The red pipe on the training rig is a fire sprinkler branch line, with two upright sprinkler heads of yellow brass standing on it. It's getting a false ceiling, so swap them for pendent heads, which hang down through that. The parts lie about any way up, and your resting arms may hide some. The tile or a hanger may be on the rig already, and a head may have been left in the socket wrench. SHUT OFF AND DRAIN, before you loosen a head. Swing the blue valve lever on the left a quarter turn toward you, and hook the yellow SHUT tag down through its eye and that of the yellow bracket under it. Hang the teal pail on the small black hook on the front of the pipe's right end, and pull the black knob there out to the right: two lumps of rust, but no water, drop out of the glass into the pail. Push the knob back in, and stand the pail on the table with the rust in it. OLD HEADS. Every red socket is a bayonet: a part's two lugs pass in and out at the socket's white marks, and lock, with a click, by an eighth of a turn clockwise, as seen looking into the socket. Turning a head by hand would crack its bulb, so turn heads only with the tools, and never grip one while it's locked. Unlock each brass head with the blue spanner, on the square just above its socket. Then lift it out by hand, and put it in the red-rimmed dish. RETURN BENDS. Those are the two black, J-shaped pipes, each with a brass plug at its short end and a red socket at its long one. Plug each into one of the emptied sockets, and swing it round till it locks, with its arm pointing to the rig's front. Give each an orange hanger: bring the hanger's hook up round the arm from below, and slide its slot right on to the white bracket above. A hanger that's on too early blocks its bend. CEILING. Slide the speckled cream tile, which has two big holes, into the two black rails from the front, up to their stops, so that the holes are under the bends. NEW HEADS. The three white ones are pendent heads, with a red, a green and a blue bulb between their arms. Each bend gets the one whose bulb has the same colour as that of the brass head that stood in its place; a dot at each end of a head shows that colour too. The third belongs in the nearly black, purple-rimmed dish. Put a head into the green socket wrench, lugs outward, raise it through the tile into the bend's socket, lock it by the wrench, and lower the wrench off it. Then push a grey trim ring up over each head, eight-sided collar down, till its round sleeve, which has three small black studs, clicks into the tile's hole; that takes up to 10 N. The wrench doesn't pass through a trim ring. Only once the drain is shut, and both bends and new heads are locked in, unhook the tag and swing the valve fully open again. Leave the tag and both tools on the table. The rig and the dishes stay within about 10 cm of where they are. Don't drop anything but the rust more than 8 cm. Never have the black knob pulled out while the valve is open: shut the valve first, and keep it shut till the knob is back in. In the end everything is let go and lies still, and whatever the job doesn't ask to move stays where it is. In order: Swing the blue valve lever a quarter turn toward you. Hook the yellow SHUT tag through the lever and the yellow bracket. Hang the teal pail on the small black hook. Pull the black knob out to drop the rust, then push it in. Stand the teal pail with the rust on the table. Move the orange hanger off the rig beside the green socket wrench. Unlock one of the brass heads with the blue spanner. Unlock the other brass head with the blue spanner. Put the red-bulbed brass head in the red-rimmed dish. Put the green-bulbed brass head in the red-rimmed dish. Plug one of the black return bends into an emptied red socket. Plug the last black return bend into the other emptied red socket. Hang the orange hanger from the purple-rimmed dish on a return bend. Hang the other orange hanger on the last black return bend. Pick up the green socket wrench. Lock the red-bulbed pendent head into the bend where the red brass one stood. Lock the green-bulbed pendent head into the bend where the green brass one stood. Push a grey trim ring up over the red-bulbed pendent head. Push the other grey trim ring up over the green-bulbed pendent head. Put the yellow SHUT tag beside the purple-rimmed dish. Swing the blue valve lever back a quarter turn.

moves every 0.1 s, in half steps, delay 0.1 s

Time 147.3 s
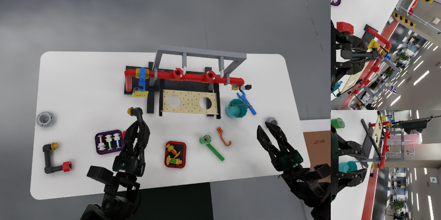C573 R618668283456510589590500544028e682605180 L511664283524514596578438490018e454640146

L607456486523508478490
L607456486522508480490
L607456486522506480490
L596460498517504475490
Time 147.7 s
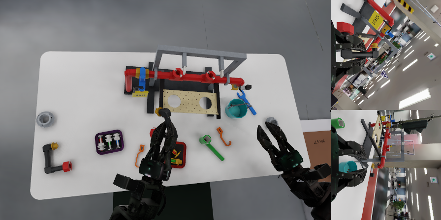C573 R618668283456510589590500544028e682605180 L532653280529493595567431474018e469649146

L584468510511502474490
L557472531504496470490
L540480548495494464490
L519486569488490459490
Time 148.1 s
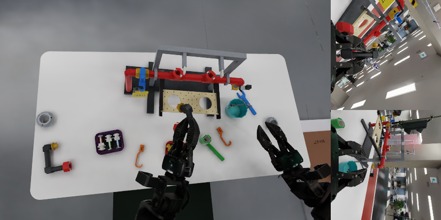C573 R618668283456510589590500544028e682605180 L546647284526482595552420471018e486655150

L505492582482486456490e553520571
L500492586478486455490e548516580
L506486585482488458490
L505486582485488460490
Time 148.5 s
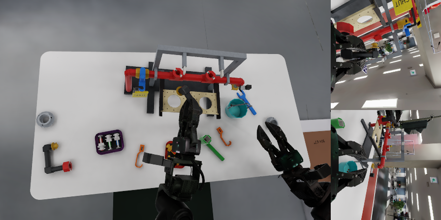C573 R618668283456510589590500544028e682605180 L547646301511490599525404488018e497659163

L496496583484488464490e520500598
L497498569488492477490e496498593
L506492556496498487490
L501500537499498494490
